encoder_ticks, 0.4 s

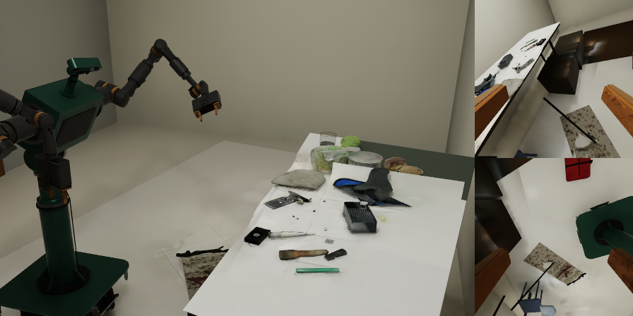R joints 74 43 119 135 96 -53 0, 359 -401 119, 0 1 -100, -94 35 0, 72. L joints -99 36 112 -106 -36 -56 -22, 630 408 226, 40 -84 -36, -88 -24 -40, 72. Base. Head -14 62. Camera 1399 -1673 820, -27 90 -34, 96 29 0
2889,2532,3403,3586,3140,1445,2048,72,917,2459,3317,837,1644,1406,1794,72,0,0,2048,1889,2753

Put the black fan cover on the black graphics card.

2889,2532,3403,3586,3140,1445,2047,72,917,2459,3317,837,1644,1406,1794,72,19,-3,2052,1890,2751
